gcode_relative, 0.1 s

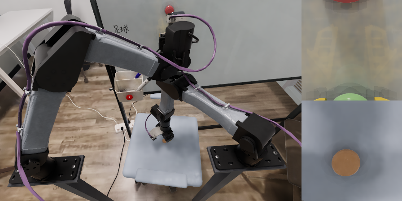R 299 -95 556, 2 3 -100, 89 46 3, 65. L 390 -118 1154, 100 5 -1, 5 -100 -2, 26. Camera -166 -35 1418, 66 1 -75, -5 -100 -6

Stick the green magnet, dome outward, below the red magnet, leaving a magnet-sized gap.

T1 G91 G1 X-0.2 Y0.3 Z-0.1 A0.2 B-0.1 C-0.2 S65.4
T2 G91 G1 X-0.3 Y-0.3 Z0.1 A0.1 B0.0 C0.0 S20.6
